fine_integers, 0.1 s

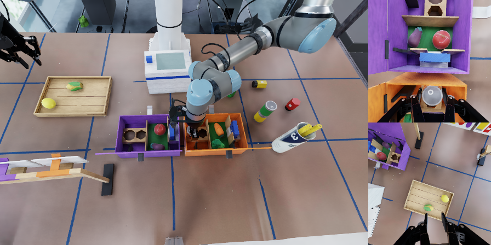R 349 -508 296, 1 0 -100, 32 -95 1, 40. L 551 87 65, 1 1 -100, -100 1 -1, 60. Camera 850 -8 793, -43 7 -90, 7 100 5
34947,-50827,29558,30938,5114,72,4015,55099,8715,6511,-22030,22164,35,5973

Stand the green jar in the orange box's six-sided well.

34953,-50832,29553,30950,5108,55,4020,54770,8968,11349,-22050,22197,49,6808
